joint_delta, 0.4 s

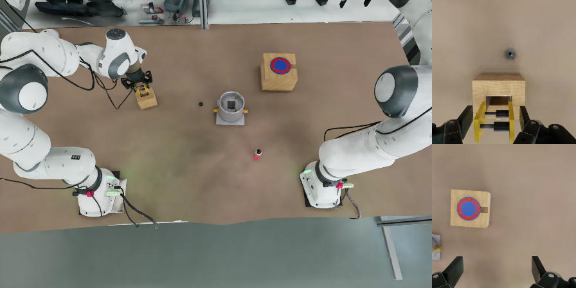R joints -1 -5 -3 -92 0 89 -5, 529 -558 509, 5 -1 -100, 3 -100 2, 87. L joints -1 6 -23 -138 5 143 -45, 452 328 126, 0 0 -100, 29 -96 0, 64. Camera -260 -12 1160, 36 -2 -93, -4 -100 1

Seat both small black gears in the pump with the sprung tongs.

L500499499499499500498477
